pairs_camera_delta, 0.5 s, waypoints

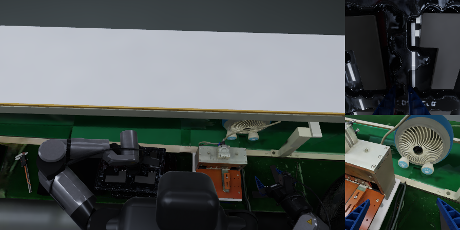R 427 271 1097, -27 -47 84, 95 -29 15, 101. L -176 245 1162, -2 43 90, -8 90 -43, 17. Camera 1363, 1 -42 -91

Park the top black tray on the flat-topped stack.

L: position x=-164 y=-71 z=-93 rotation rx=+0.5 ry=+0.0 rz=-0.9 grip=-17
